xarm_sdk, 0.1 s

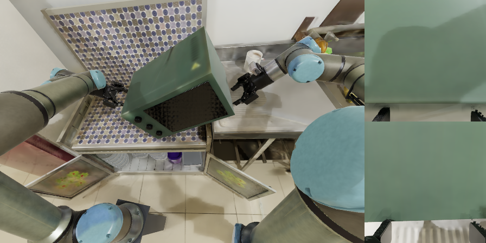R 589 -96 223, -10 67 -73, 99 15 0, 88. L 518 423 223, 13 -84 -53, -99 -15 -1, 88. Camera 71 1 752, 54 19 -82, 19 -98 -9
right.set_servo_cartesian([589.0, -95.8, 223.4, 179.8, -42.8, 98.8])
right.set_gripper_position(850)
left.set_servo_cartesian([517.6, 423.5, 222.7, -179.1, -58.1, -82.2])
left.set_gripper_position(850)

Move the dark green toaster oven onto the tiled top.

right.set_servo_cartesian([591.9, -105.9, 220.9, 180.2, -44.4, 99.4])
left.set_servo_cartesian([516.7, 430.4, 218.5, -179.2, -58.0, -82.1])
